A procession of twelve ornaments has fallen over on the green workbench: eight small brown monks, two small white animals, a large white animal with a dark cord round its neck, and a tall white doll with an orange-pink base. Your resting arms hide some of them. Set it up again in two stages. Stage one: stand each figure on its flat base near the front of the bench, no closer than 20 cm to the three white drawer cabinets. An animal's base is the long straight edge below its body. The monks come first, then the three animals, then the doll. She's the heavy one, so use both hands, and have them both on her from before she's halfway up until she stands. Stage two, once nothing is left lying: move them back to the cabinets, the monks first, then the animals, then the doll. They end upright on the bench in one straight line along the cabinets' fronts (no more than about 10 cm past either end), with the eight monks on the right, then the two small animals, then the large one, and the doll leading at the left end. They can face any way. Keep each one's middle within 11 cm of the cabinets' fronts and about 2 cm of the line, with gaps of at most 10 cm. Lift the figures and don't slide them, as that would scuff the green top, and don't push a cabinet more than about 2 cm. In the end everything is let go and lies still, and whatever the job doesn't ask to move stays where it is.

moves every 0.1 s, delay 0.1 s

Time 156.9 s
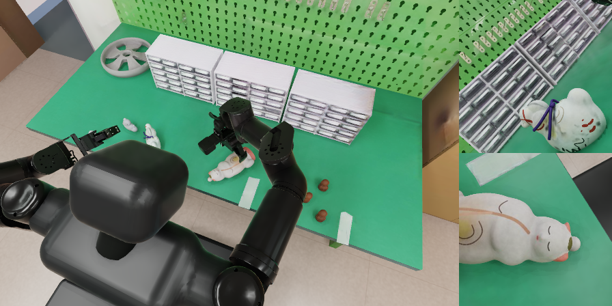C560 R503739383512599488437517576107e531647321 L392713400568523570444578528100e324647301

R499502499 L521500493472487480500
L521500493473486480500
L521500494474485479500
L522502492475484479500
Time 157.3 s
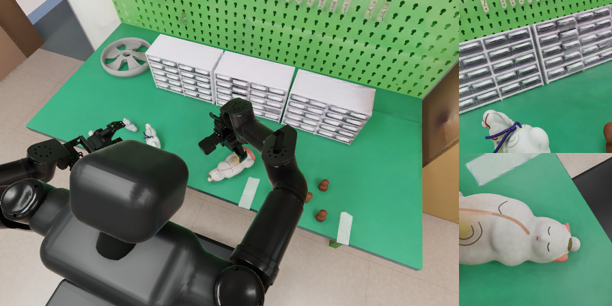C560 R503740382511599488437516576107e532648320 L400714397560534573471594481100e324648298

L521502492475483479500
Re502509497 L522502492475482478500
Re502509497 L522502493477481479500e506525494
R498502498 L523502493478480479500e508531495
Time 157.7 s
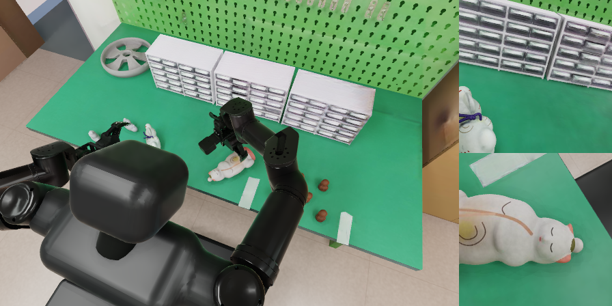C560 R503740382511599487437516576107e532650320 L407717394550545574510582444100e326655297

L524500494479478477500
L524499495480478477500
L524499495481477478500
L524499497483476478500
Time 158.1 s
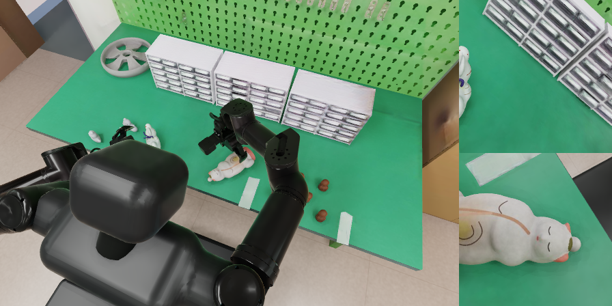C560 R503740382511599488437516576107e533651319 L414721391539556573554550433100e334672294

L526497497484475477500
Re500508498 L525498498485474477500
Re500508498 L525498499486474477500
R498502499 L531500492491482484486
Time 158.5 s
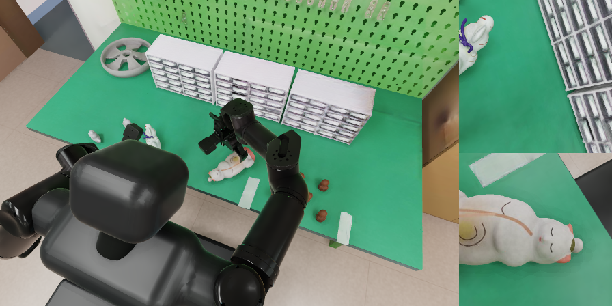C560 R503740382511599488437517576107e533652319 L422723388529563571587513452100e354696289

L536499488496491491486
L526501489498498496490
L511499496e501501503
Le494498504
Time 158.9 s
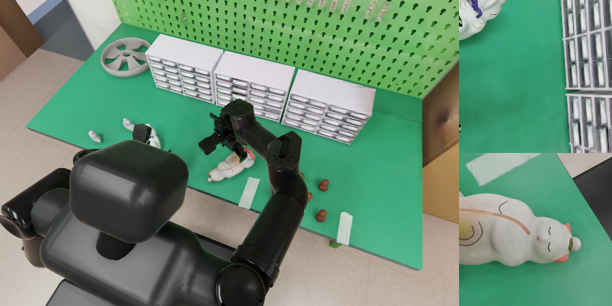C560 R503740382511599488437516576107e533652319 L432723384528563572591504460087e370705286

hold
hold
R499499500499500500500 L522505485502507505500
R499498501 L545509470505514509500
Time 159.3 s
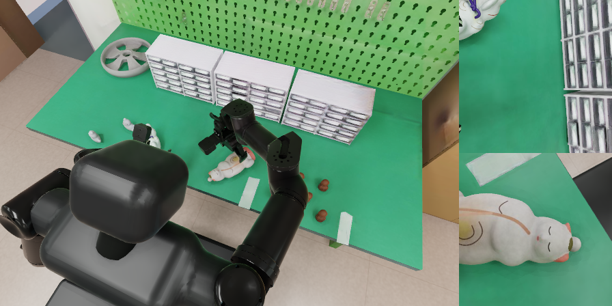C560 R503740382511599487437517576107e533653319 L433724383527563572590509458087e368705288

R498499501 L559513460506519510500
L558516460507519510500e492497526
L557521461507518510500
L556524462507517511500
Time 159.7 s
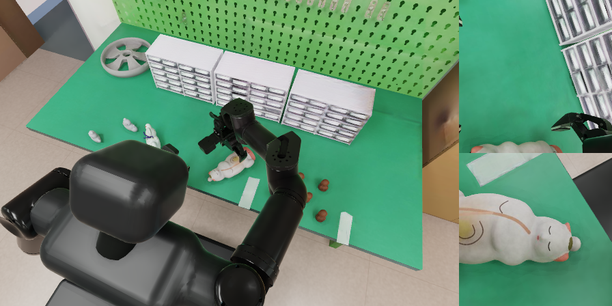C560 R503739383511599487437517576107e532653319 L456730369535561571575527440087e367704295

L554526465507516510500
Re499506499 L552527468508515509500
Re499507499 L538522481505511506500
L526516493502507503500
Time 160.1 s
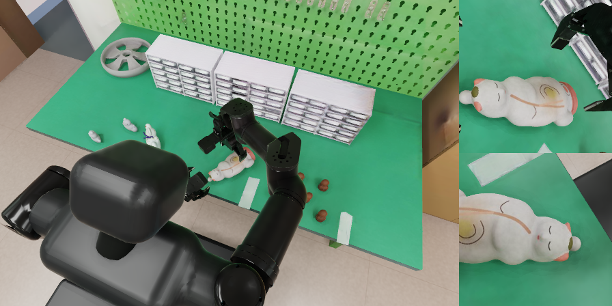C560 R502739383511599487437517576107e532653319 L475741356541559569557542430087e373706304

R502500500 L511506502
R502499500 L504502500
hold
hold
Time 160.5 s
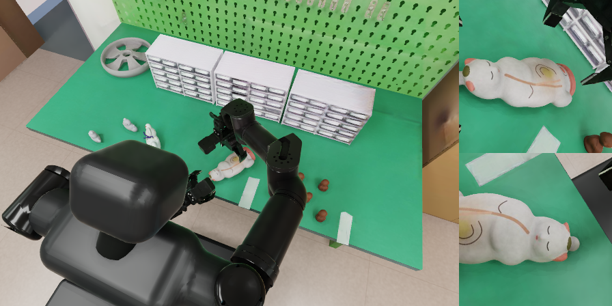C560 R503739382511599487437517576107e532654319 L477743357542559569556543429087e376707306

hold
hold
R501511499499499500500 L506505508
R502522498 L511511516501499500500
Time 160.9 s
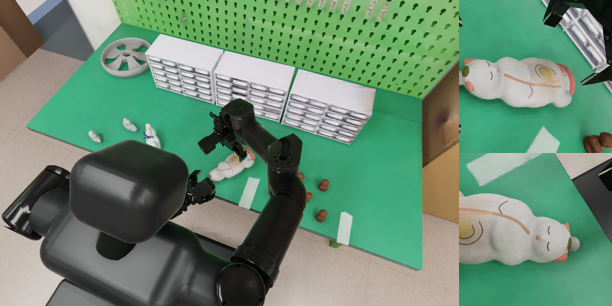C560 R503740383511599487437517576107e531655318 L478744358542559569556543429087e377707307

R502535495 L515518525
R502543493 L518523529
R502535493 L513518525
R500524494 L509511517
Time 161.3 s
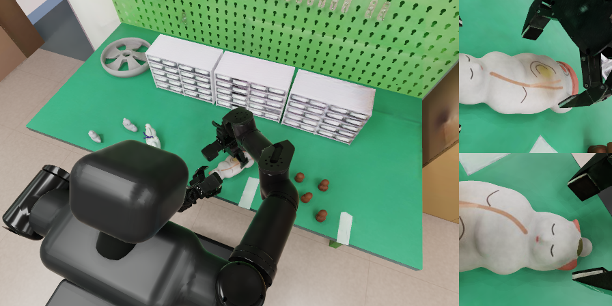C560 R505755381511598486437518575107e527661318 L484751368542558570556544430087e382708311

R499512497 L506506508
R499507498 L503503504
R499503500500499500460 L502501501500500500460
R499501500500499499460 L501500501500500500460
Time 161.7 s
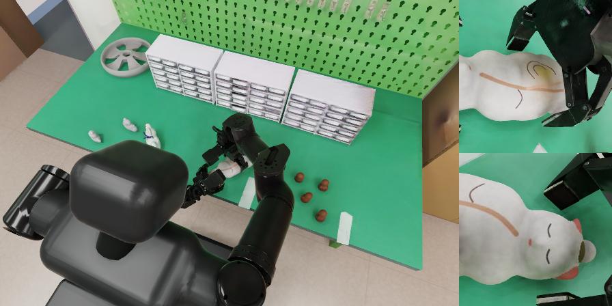C560 R505758380511598486437518575099e525663318 L486753370542558570556544430076e384708313

R499500500500500500460 L501500500500500499460
R499500499500500500460 L499499503501499500460
R499500500500500500460 L499499503500499500460
R499500500500500500460 L499499503500499500460
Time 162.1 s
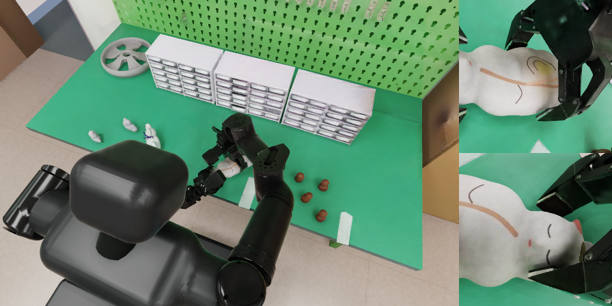C560 R505758380512598486437518575097e525663318 L486753369542558570556544430060e384708313

R499497500 L498496503
R499495500 L499493503
R499488500 L499487503
R500482501 L499481504
